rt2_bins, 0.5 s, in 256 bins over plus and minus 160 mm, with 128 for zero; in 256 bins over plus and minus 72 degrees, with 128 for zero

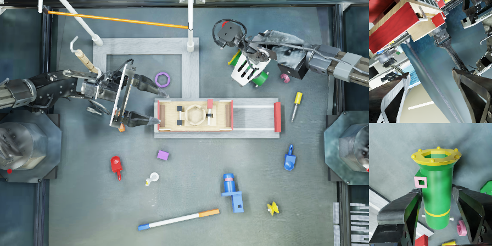R 223 -163 29, 4 3 -100, 78 -63 2, 40. L 93 75 150, -21 -94 -26, 83 -32 46, 58. Camera -3 4 857, 8 2 -100, 1 -100 -2

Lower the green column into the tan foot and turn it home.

0 116 183 152 172 109 134 255 128 128 128 128 128 128 0
